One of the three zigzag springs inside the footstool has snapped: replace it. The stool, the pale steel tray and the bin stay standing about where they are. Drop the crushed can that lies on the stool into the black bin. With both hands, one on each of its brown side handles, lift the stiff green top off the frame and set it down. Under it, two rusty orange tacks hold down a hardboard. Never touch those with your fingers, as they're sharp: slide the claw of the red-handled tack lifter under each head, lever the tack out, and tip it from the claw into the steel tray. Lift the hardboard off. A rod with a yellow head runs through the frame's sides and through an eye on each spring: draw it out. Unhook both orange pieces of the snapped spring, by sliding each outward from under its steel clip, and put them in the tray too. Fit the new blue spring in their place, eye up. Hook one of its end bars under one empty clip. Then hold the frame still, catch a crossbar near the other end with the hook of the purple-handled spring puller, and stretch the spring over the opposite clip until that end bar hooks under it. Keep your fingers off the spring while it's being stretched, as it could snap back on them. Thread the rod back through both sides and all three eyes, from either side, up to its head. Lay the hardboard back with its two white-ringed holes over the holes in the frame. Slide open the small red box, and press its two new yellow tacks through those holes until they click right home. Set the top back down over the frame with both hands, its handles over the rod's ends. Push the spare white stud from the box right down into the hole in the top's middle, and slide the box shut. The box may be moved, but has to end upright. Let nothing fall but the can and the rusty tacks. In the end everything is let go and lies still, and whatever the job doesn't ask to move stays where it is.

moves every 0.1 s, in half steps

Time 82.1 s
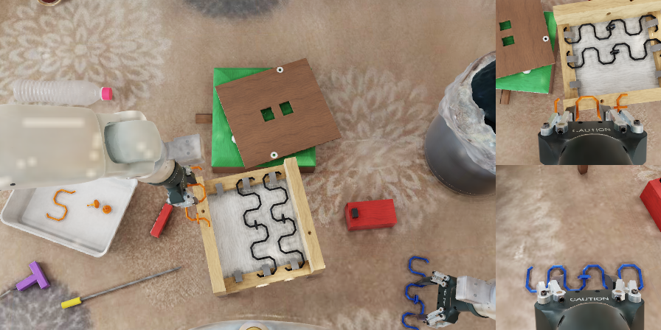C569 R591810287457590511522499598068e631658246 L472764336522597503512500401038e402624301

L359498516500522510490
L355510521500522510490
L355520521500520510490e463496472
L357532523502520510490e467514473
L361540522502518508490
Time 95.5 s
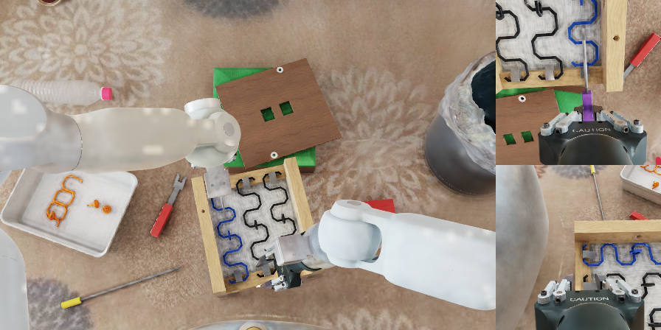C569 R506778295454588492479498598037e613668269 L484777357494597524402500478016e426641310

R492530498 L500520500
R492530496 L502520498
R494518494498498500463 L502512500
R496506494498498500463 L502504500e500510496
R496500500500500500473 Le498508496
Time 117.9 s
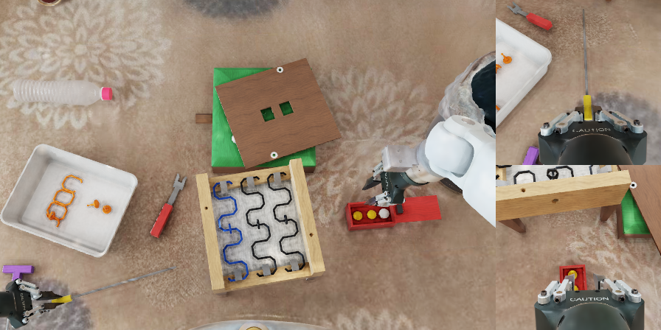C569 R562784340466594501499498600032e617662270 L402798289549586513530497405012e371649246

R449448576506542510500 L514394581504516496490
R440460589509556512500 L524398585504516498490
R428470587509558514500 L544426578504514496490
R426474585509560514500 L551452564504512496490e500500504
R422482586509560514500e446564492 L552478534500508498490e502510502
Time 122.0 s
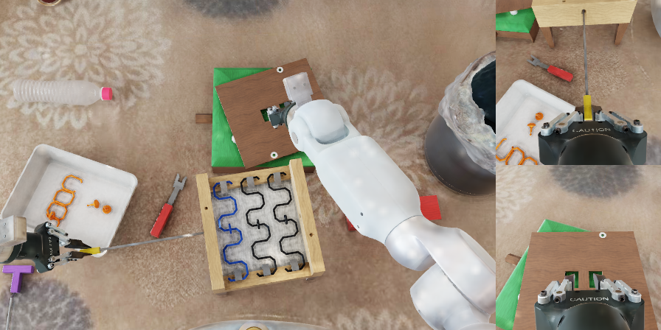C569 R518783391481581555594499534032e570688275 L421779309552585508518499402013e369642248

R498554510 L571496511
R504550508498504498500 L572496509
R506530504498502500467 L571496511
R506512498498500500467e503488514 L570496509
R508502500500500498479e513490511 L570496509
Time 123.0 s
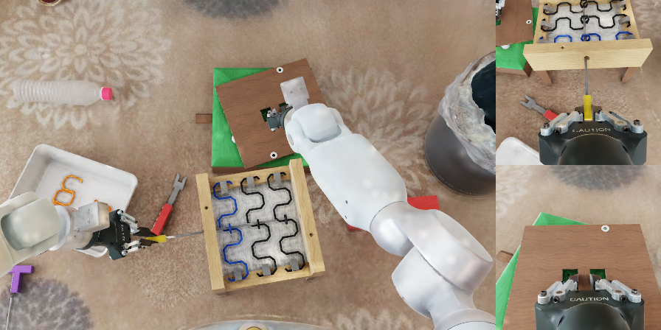C569 R517792393481581555594499534020e564684281 L454778315552585509518499402012e374652254

Re508490510 L562498505
Re509490512 L554498506
L528498505
L512496501
hold
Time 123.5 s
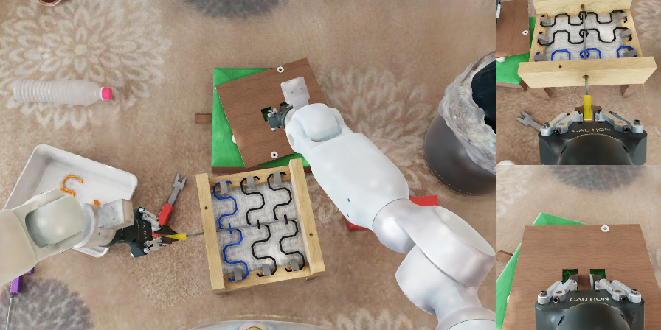C569 R517792394481581555594499534020e565683282 L465778316553584508518499402012e377656257

hold
hold
hold
hold
L506500500
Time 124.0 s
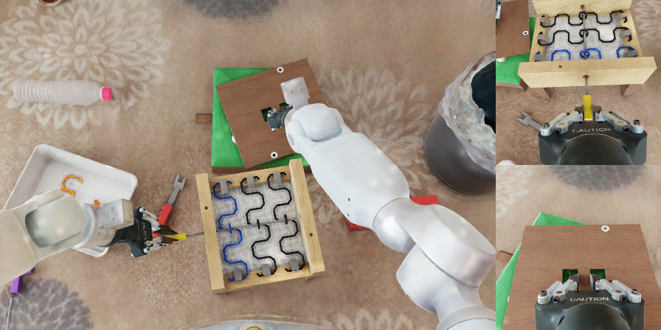C569 R517792394481581555594499534020e565683283 L465778316553584509518499402012e377656257

L512500501
L516500501
L518500503
L518500503
L518498503
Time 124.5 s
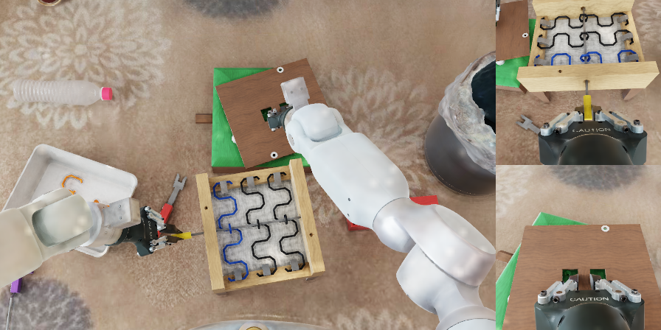C569 R517792394481581555594499534020e565683283 L468778317553585509518499402012e378657258

L516498501
L518500501
L518500501
L518500503
L518500503
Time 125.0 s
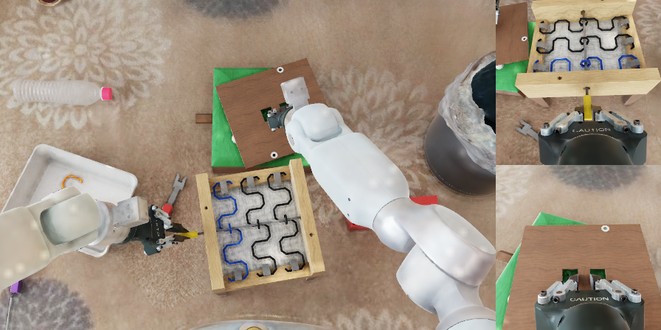C569 R517792394481581555594499534020e565683283 L471778317553585509518499402012e380658259

L518500503
L516498501
L516498503
L518498501
L512500501
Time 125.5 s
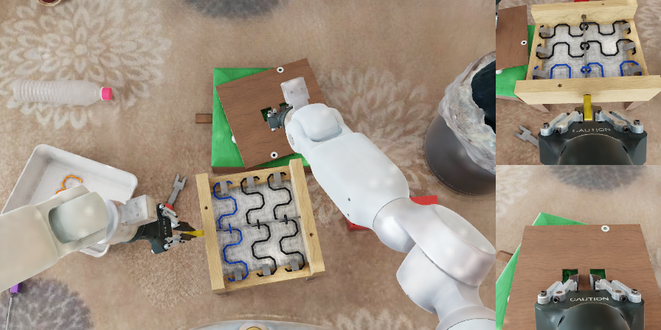C569 R517792394481581555594499534020e565683283 L474778318553585509518499402012e381660261

L506500500
L506500500
L506500500
L506500500
L506500500
L500500500
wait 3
L500500500500500500523
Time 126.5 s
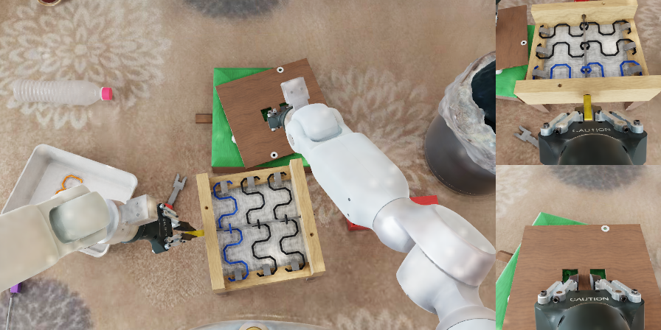C569 R517792394481581555594499534020e565683283 L474778318553585509518499402013e381660261

L500500500500500500523
L500500500500500500519
L498500500500500502506
hold
hold
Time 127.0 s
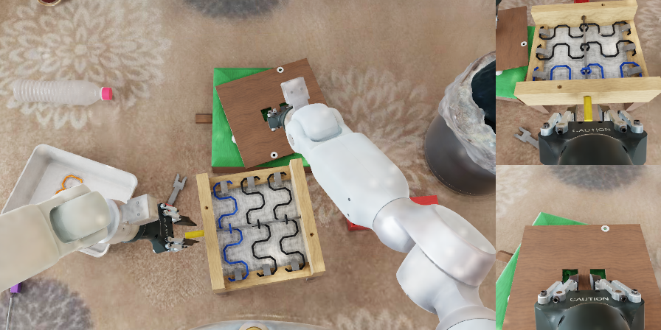C569 R517792394481581555594499534020e566683282 L475778318553585509518499402035e380659260

hold
R498472504 L476474495
R498446508 L456446492
R491402520 L428436491
R483374525 L415436486500500502500
R479368525504496504490 L423454487498500504500
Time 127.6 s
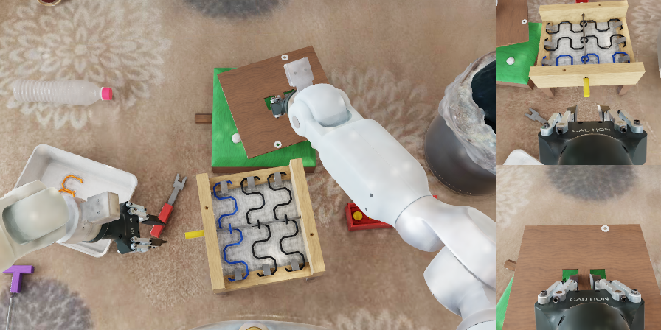C569 R519775395483583553594499533020e576681282 L459766315551586508518499402035e372647253

R481378519504494502490e553464520 L448466492
R481412487504482502490e571458515 L478482495
R482436461504468500490 L492494498
R480472413502450500490 L504496500
R473482389502436502490
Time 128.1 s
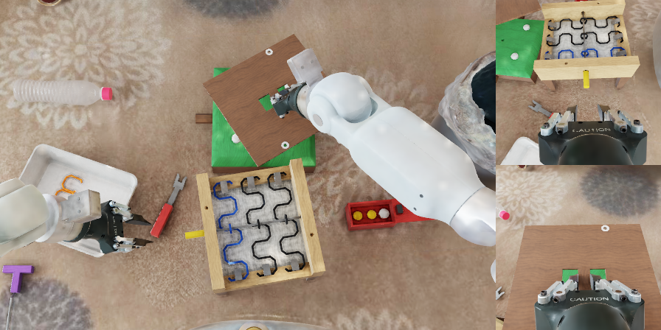C569 R515760383467582547581500558020e594672282 L454763315551586508518499402035e370643251

R476492375502432500490e590432496
R474490375502432500490e572428503
R474490373502432500490
R476494373502434500490
R476496373502432502490
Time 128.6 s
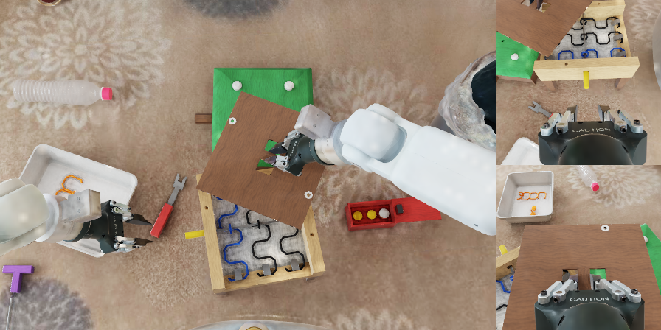C569 R509760349446582519532499595020e610658282 L454763315551586508518499402035e370643251

R476494373500432502490
R483496385500440500490
R481498395502444500490
R485514431502462502490
R486530463500478502490
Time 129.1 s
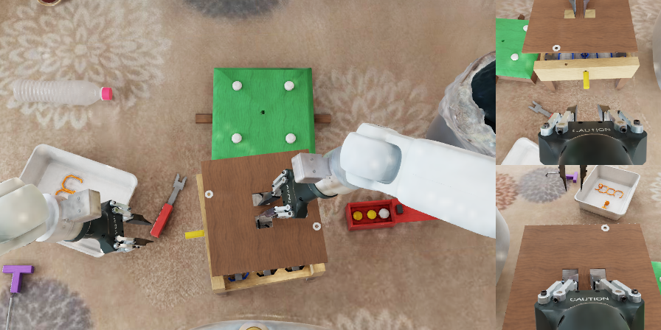C569 R506763323443582493486499599020e611653284 L454763315551586508518499402035e370643251

R491538486500490500490
R496540496e486532495
R496522502e494524490
R494504500
R492494504
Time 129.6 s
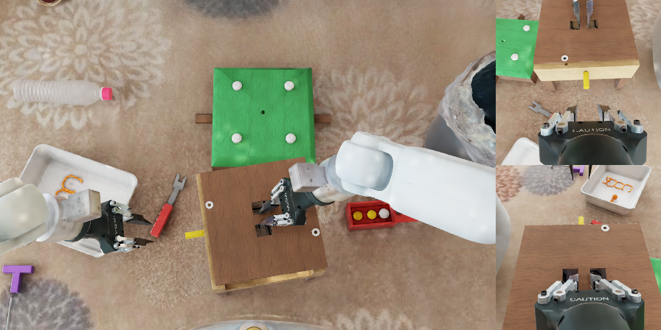C569 R506770322444582491484500599020e609657283 L454763315551586508518499402035e370643251

R492494502
R492494502
R492494502
R494496502
R496498500
hold
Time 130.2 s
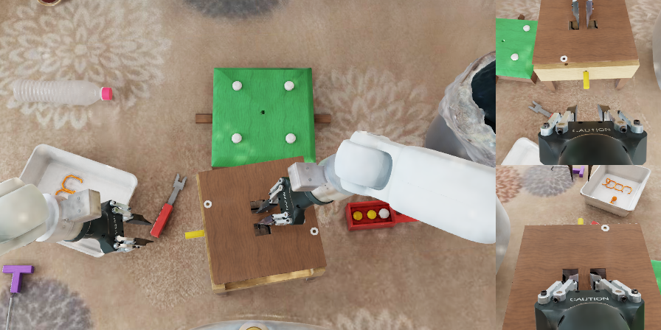C569 R505769322443582491483499599020e608657283 L454763315551586508518499402035e370643251

hold
R496504498
R492512494
R494516494
R500518496
R504512500
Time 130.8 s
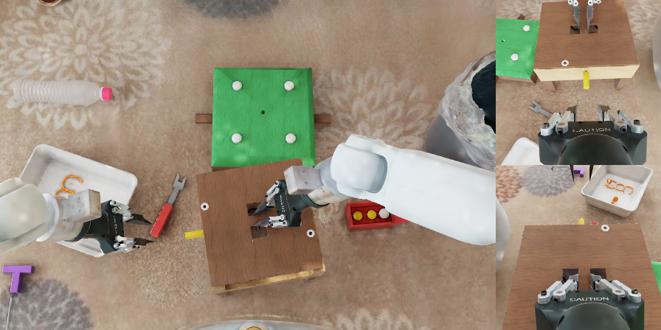C569 R503771321443582491483499599020e607659284 L454763315551586508518499402035e370643251

R504506500
R502504500
R502504500
hold
hold
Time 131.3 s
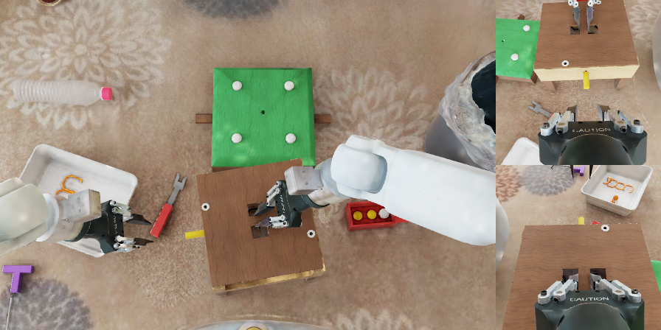C569 R504772321443582491483499599020e607659284 L454763315551586508518499402035e370643251

R502496500
R502492500
R504498498
R506504500
R506506500
R504504500
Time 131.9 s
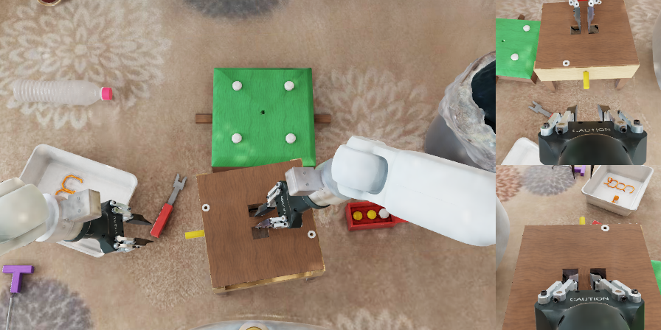C569 R504772321443582491483499599020e607659283 L454763315551586508518499402035e370643251

hold
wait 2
R502500502500500500516
R502500500500500500516
R502500500500500500513
hold
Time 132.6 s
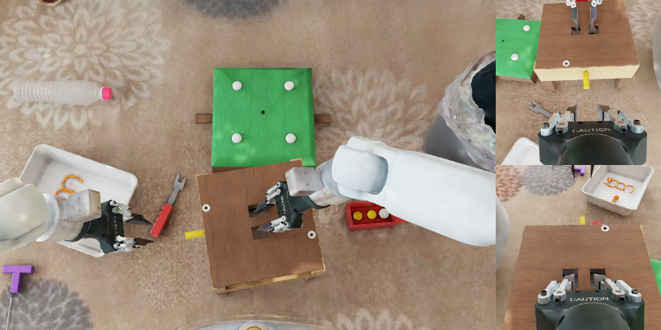C569 R504772321443582491483499599034e608658283 L454763315551586508518499402035e370643251

hold
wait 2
R512472503
R524446505
R559452517502504494500
R585474520501504488500
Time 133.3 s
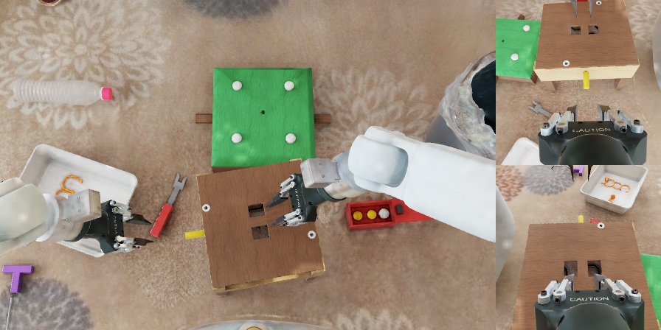C569 R513765323445583492484499599034e614653281 L454763315551586508518499402035e370643251

R615492523503504482500
R629496526503504482500e544472466
R631516526501506482500e534488466
R627536528503508482500
R615566523501506484500
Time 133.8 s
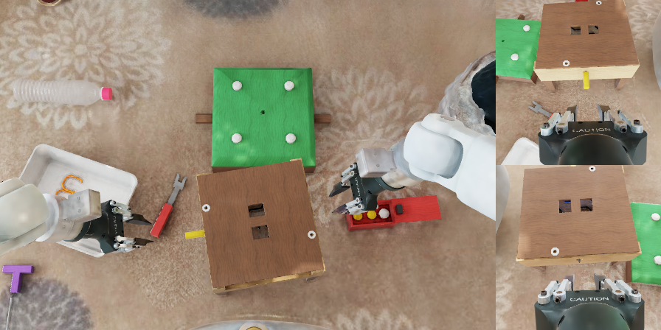C569 R542767329458591496488498599034e622648275 L454763315551586508518499402035e370643251

R607588521501506486500
R591602516499504488500
R579602512499504488500
R546584508500504492500e470550501
R518566501e472546499
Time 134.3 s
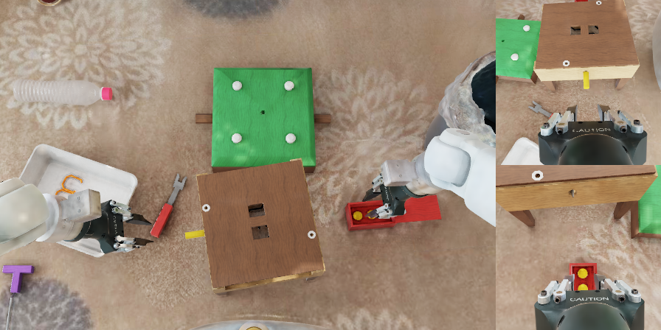C569 R564792333467594498491499600034e617656275 L454763315551586508518499402035e370643251

R498536500
R500512502
R500500504
hold
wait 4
R496516502 L538498496
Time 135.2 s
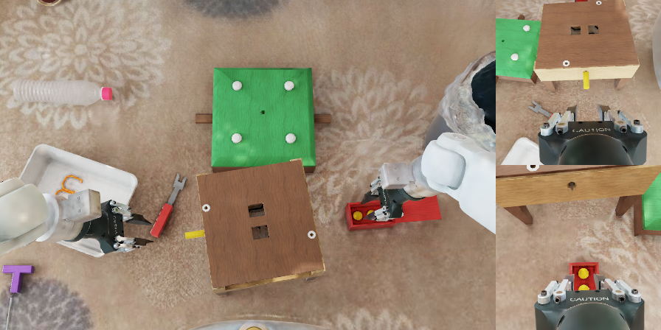C569 R563795333467594498491499600034e614660276 L455763315550586508518499402035e371644251

R494534500 L578496492
R496540496 L620492489
R500536496 L630494488
R502530498 L622498486
R500528496 L608500489
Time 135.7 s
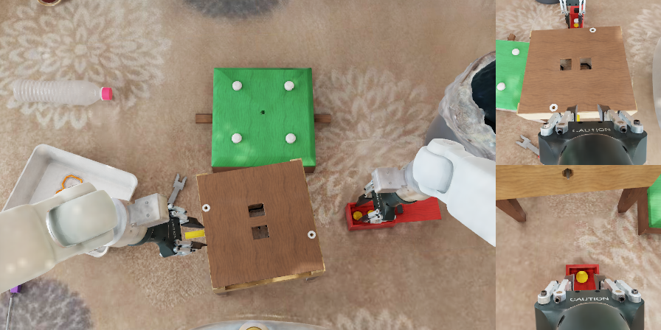C569 R562803333467594498491499600034e609664277 L482762313550586508518499402035e378655259

R502516496 L598506490e543560526
R504506496 L600508489e549562526
R504502498502500500466 L580508490500502500500
R502502498502498500466 L558508495
R502502494498498500477 L526508499
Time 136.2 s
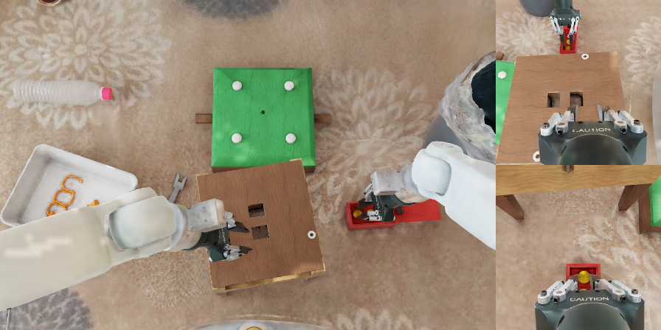C569 R562804334467594499491498600019e608665277 L502763311551586508517499401035e387666265

R502502496498500500481 L506506500
R502502498500500500481 L496506500
R502502498500500500481 L496504498
L498504498
L498504498
R500492498
R500482498
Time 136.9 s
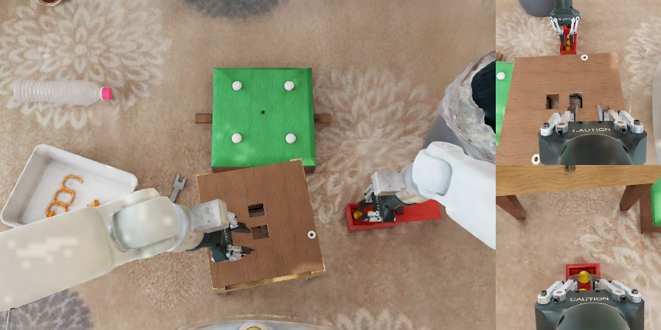C569 R562803333467594498491499600019e609665277 L503764311551586508517499401035e388667266

R500476500
R500472504 Le499486514
R498470504 Le499482518
R498468504
R496478504
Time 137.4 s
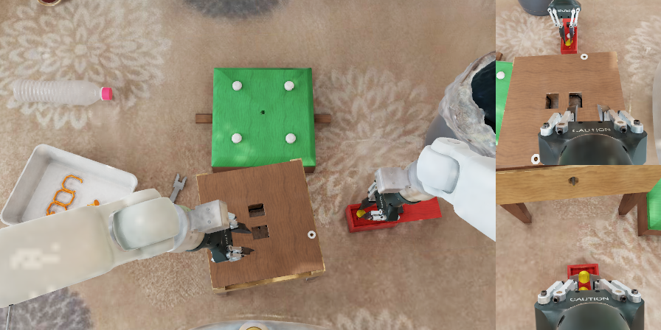C569 R563798332467594498491499600019e613661276 L503764311550586508517499401035e388665268

R496490506
R496496506
R498496506
R498496506
R496496506
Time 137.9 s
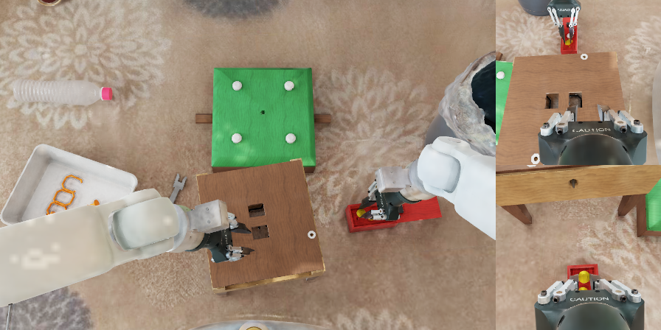C569 R562797332467594498491499600019e613661276 L503764311550586508517499401035e388665268

R498496504
hold
hold
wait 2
R498462500
R498424498
